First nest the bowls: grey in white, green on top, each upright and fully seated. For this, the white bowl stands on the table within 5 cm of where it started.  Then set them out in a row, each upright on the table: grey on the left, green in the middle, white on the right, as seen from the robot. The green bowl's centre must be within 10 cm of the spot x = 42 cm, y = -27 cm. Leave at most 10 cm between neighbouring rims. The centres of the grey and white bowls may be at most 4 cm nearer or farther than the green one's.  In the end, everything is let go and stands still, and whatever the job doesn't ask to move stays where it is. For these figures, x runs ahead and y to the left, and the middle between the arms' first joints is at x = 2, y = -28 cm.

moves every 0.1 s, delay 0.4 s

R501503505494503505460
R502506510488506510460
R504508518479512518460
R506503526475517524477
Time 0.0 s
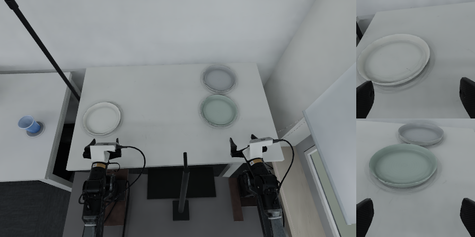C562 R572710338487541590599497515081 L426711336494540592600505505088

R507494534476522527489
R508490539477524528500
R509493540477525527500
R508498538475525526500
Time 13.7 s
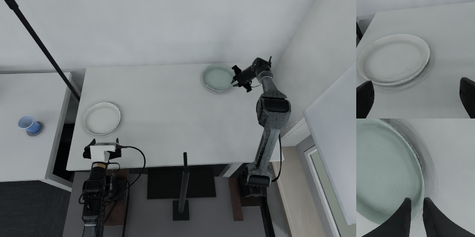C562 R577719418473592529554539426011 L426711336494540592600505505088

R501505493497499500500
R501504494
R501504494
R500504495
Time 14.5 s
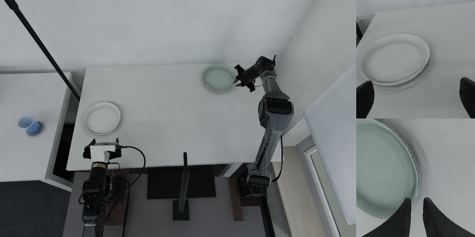C562 R578718416473593527555537425011 L426711336494540592600505505088

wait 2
R498507503500500500517
R497513507500500500517
R494521510500500500509
R492528513
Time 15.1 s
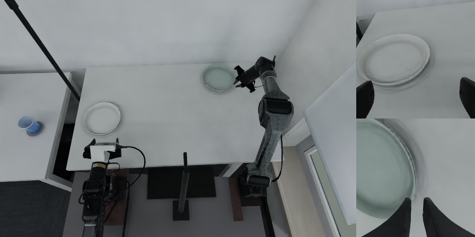C562 R578718415474593526555537425011 L426711336494540592600505505088

R490530515
R489529516
R490524514
R491519513
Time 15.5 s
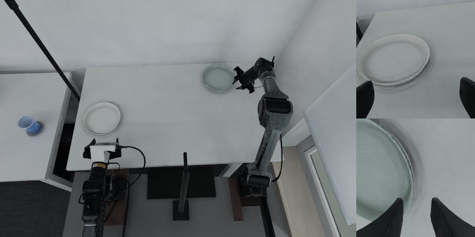C562 R578723416474593525555536425027 L426711336494540592600505505088

R492512512
R493507511
R494503509503500500500
R494500508503500500500
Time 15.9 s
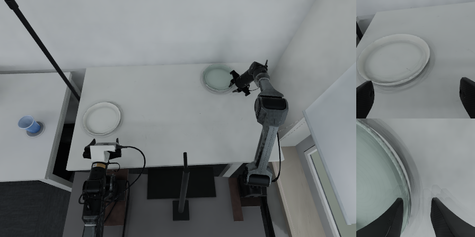C562 R576733418474594523556534424027 L426711336494540592600505505088

R495498508503500501500
R495499507
R496499506
R496499506
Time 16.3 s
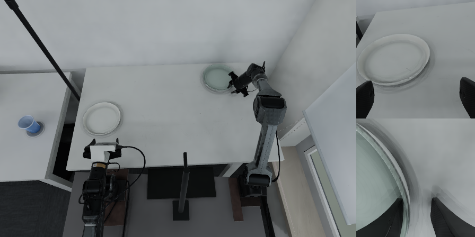C562 R576734419475594524556534424027 L426711336494540592600505505088

R496499506
R497499504
R498499502
hold
